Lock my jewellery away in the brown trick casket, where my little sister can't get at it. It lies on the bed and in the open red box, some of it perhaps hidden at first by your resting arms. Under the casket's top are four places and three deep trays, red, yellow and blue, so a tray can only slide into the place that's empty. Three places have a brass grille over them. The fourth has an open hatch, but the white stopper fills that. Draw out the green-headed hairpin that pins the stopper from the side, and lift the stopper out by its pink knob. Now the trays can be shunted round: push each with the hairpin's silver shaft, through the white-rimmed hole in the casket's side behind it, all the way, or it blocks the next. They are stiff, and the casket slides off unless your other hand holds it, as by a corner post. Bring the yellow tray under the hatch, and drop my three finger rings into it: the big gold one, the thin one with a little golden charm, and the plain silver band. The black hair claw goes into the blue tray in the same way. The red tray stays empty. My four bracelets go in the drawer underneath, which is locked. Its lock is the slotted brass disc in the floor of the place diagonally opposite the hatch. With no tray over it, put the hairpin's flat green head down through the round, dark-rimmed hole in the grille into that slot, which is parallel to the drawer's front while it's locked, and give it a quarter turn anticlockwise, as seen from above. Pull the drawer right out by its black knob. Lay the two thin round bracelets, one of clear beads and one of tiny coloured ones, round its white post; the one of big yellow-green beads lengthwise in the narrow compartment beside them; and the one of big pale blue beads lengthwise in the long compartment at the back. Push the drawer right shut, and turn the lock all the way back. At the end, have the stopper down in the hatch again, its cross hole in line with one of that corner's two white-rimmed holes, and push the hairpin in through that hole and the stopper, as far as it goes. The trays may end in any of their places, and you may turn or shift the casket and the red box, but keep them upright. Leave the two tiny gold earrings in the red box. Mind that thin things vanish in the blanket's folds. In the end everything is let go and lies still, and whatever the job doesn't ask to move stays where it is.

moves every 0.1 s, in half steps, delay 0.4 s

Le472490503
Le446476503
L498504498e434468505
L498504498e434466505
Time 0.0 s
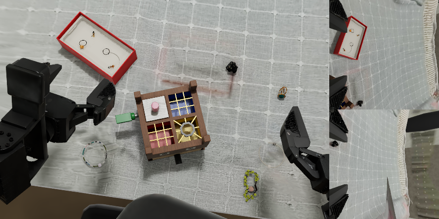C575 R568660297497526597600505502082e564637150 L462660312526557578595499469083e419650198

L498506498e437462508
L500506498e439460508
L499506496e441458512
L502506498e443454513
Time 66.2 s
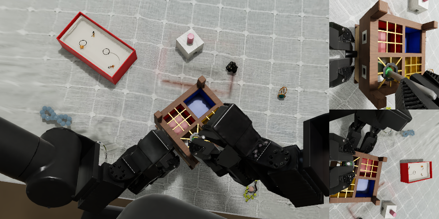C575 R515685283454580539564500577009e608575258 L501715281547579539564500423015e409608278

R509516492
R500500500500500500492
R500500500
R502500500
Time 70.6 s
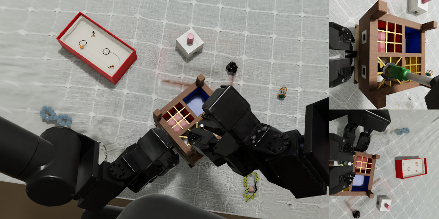C575 R515676286457581539566499575009e606566258 L501715282547579540564500424015e409608278

R501504494 L503498495
R501504494 L505500495
R501504494 L505500495
R501504494 L503498495
R501502494 L503498495
R501502496 L503498495
R501502496 L503498495
R502502498 L503498495
L504500497
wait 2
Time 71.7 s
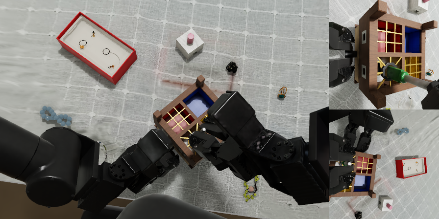C575 R515676285457581540567500574009e607568257 L501715281547579539564500423015e409608278

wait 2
R502518498
R502534498
R502540500
R502538500
R502528500
R502520502
R502518502
R501516504
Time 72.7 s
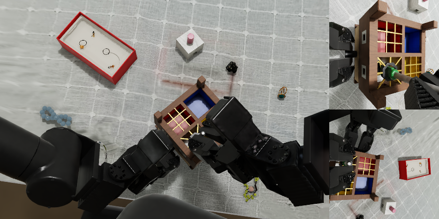C575 R515682284456581539567500574009e607571258 L501715281547579539564500423015e409608278

R504516501
R508514499
R510512496
R510512496
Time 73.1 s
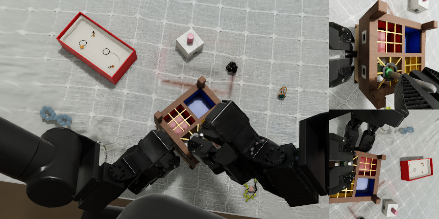C575 R514685285456580540567500574009e606574259 L501715281547579539564499423015e410608278

R510512496
R512512496
R512512496
R510512496
R510496496
R512480496
R508466499
R500456502 L496500503
R492450503 L490506504
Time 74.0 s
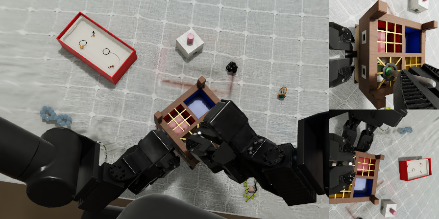C575 R514685285455580540567500574009e606574260 L501715281547579539564499423015e410608278

R487444506505498505492 L482512503
R485440509505498505492 L478516502499498506490
R486438512505498505492 L476520500499498508490
R484454515507498505492 L474522500499498508490
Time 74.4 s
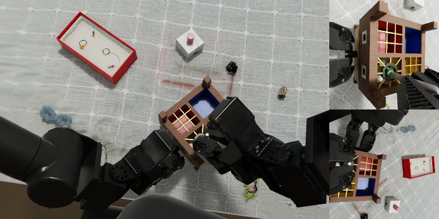C575 R517682283459583538568500573009e607570257 L504713281550577539563498423015e410608278

R493482509 L498502498
R495492507 L506496497
R497494507 L504498497
R497494509 L504498497
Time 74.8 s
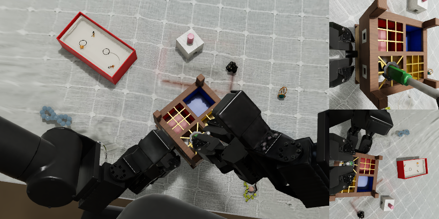C575 R516673283457582538567501574009e609564254 L501715281547579539564500423015e410608278

R497494509 L504498497
R495492509 L504498497
R495492507 L504498497
R497494507
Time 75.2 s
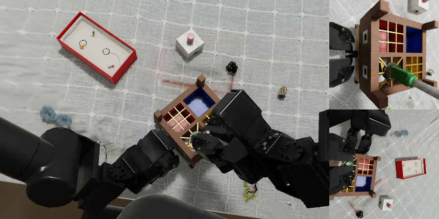C575 R516672283456581538567501574009e609564254 L501715281547579540564500423015e409608278

R497494509
R497492509
R495492509
R495492509
R497494509
R497494509
R497494507
R495492509
R495492509
R497494509
R497494509
R497494507
R495492507
R495492509
R497494509
R497494509
R498492511497514496492
R498492512492530491492
R490488514494534491492
R490488512492534491492
R496494501509518507492
R501496496528504522492
R521516468525502526492
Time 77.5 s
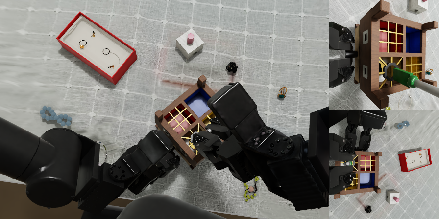C575 R517672284467585540577500563009e607564256 L501715281547579539564500423015e409608278

R521520468525502526492
R517524479512504514492
R510524486
R501504504
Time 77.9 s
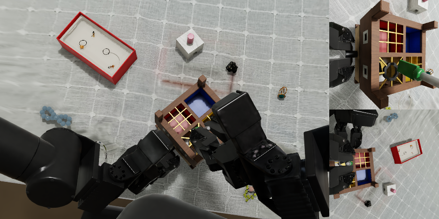C575 R517671285465577553583500555009e609570256 L501715281547579539564500423015e409608278

R502500502
R504498501
R506496501
R494498511488500490492
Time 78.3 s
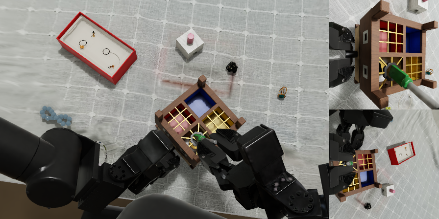C575 R519675281459570558584503555009e616580250 L501715281547579539564500423015e409608278

R484500523476500480492
R473494535476496478492 L495502505
R474494539478498477492 L495502505
R481490532490498487492 L496502503
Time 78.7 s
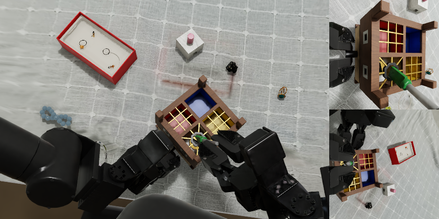C575 R520676280460572557584504554009e615579251 L502715281548579539564499423015e409608278

R487486522 L497502505
R494490513 L496502503
R494490513 L496502503
R494490513 L496502503
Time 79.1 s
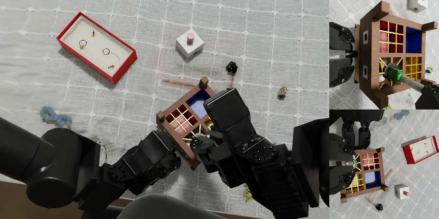C575 R517677283473587541584501554009e603569261 L502715281548579539564499423015e410608278

R496490513 L496502503
R496490513 L496502503
R496492511 L496502501
R496492511
R496492511
R496494511
R496494511
R496494511
R496492511
R495492509
R497494509
R495494509
R495494509
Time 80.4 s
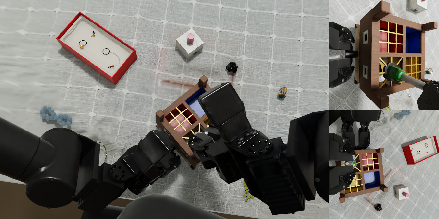C575 R517677284473587541584500555009e601568262 L502715281548578539564500423015e409608278

R497494509
R497494509
R497494507
R497494507
R497494509
R497494509
R497494507
R495510509
R495528509
R499536506
R501534504500502498492
R500528502
R500522502
R502518502
R504518497
